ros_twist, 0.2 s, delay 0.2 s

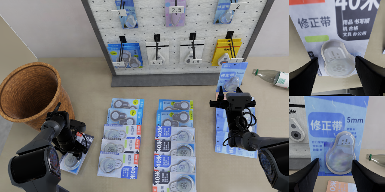R 466 -224 148, 98 2 -18, 2 -100 1, 56. L 198 411 57, -31 9 -95, -25 -97 -1, 65. Camera 4 -2 927, 48 13 -87, 8 -99 -11

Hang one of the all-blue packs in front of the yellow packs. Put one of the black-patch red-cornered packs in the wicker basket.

right_twist: {linear: {x: 0.038, y: 0.002, z: -0.016}, angular: {x: 0.01, y: -0.01, z: -0.01}}
right_gripper: {position: 0.015}
left_twist: {linear: {x: 0.001, y: 0.001, z: -0.048}, angular: {x: 0.00, y: 0.00, z: 0.00}}
left_gripper: {position: 0.024}
